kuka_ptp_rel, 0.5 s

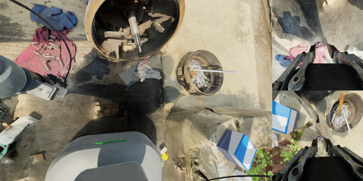R joints -6 -26 -38 82 15 12 -84, 168 -715 484, 0 0 -100, 94 -35 0, 21. L joints 22 -29 44 -109 25 25 71, 328 250 188, 1 1 -100, -91 42 0, 35. Camera 284 1 759, 5 -24 -97, 0 -97 24

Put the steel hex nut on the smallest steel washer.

R: PTP_REL {A1 -7.26, A2 -2.68, A3 -7.99, A4 1.24, A5 1.92, A6 4.59, A7 13.70}
R: GRIP(16.2)
L: GRIP(36.1)
